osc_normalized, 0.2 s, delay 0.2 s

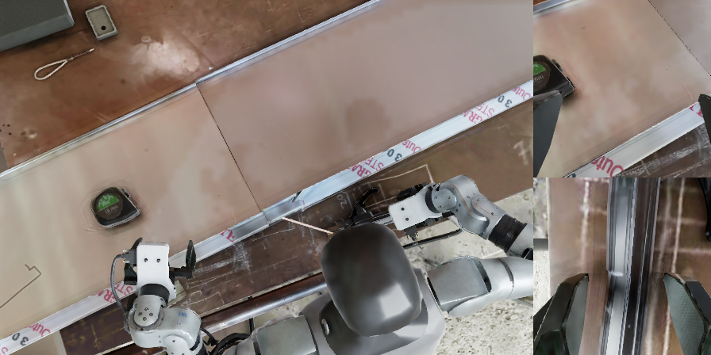R 161 -177 17, 9 37 -92, 99 5 11, 45. L 221 279 179, 75 -31 -58, -38 -93 2, 82. Camera 32 162 1367, 20 -7 -98, -32 -95 0

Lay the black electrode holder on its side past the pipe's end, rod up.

[-0.023, -0.117, 0.199, -0.002, 0.007, -0.005, -0.13, 0.000, 0.000, 0.000, 0.000, 0.000, 0.000, -1.00]
